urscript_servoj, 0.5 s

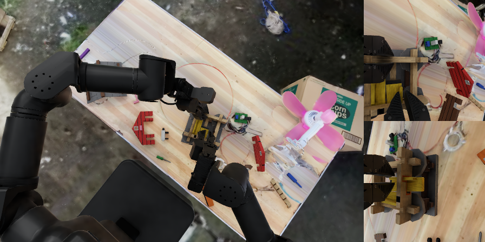R joints -61 -35 66 -105 55 -45 78, 480 -25 125, 49 16 -85, -34 94 -2, 13. L joints -98 33 -109 -84 73 40 -26, 545 33 111, 17 -47 -87, -94 -34 0, 12. Camera 342 -12 985, 14 11 -98, 62 -78 0
servoj([-1.0732, -0.6118, 1.1460, -1.8253, 0.9519, -0.7933, 1.3636]) # right
rq_move(225) # right
servoj([-1.7121, 0.5826, -1.9034, -1.4671, 1.2664, 0.6965, -0.4466]) # left
rq_move(226) # left

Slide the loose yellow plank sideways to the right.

servoj([-1.0561, -0.6109, 1.1536, -1.8161, 0.9816, -0.7892, 1.3399]) # right
rq_move(230) # right
rq_move(255) # left
